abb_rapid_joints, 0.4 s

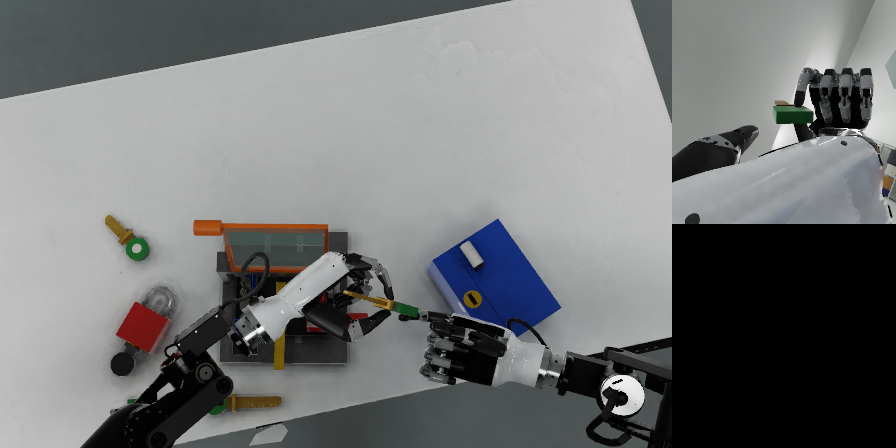R joints 11 -53 23 99 17 35 4, 284 -119 250, 41 64 65, 43 49 -76, 52, tips -18 110 203, -17 183 218, -32 110 174, -53 115 167, -72 125 156. L joints -37 14 -27 -77 64 -7 -22, 313 -85 270, -52 -85 11, 85 -50 15, 11, tips 30 118 189, 33 166 199, 39 126 148, 60 131 142, 81 134 135. Camera 170 16 1276, 25 -6 -97, -24 -97 0
T_ROB_R: MoveAbsJ [10.8,-52.7,22.9,99.2,16.5,35.0,3.7], vmax, fine, tool0;
T_ROB_R: g_MoveTo 51.8;
T_ROB_R: Set_thumb [-17.9,109.7,203.3];
T_ROB_R: Set_index [-17.0,182.5,218.1];
T_ROB_R: Set_middle [-31.6,109.6,174.0];
T_ROB_R: Set_ring [-52.8,115.0,166.8];
T_ROB_R: Set_little [-72.0,124.9,156.4];
T_ROB_L: MoveAbsJ [-37.2,13.6,-27.1,-77.5,64.2,-6.5,-21.5], vmax, fine, tool0;
T_ROB_L: g_MoveTo 10.5;
T_ROB_L: Set_thumb [30.0,118.0,189.1];
T_ROB_L: Set_index [32.8,166.3,198.7];
T_ROB_L: Set_middle [38.6,125.9,148.2];
T_ROB_L: Set_ring [60.3,130.7,141.9];
T_ROB_L: Set_little [81.5,134.4,135.2];

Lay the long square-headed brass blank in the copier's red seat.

T_ROB_R: MoveAbsJ [-2.7,-39.4,18.8,99.6,24.8,32.6,15.2], vmax, fine, tool0;
T_ROB_R: g_MoveTo 58.1;
T_ROB_R: Set_thumb [-18.0,110.3,203.1];
T_ROB_R: Set_index [-17.0,182.3,218.2];
T_ROB_L: MoveAbsJ [-25.9,7.3,-24.4,-75.1,74.6,15.7,-19.7], vmax, fine, tool0;
T_ROB_L: g_MoveTo 0.0;
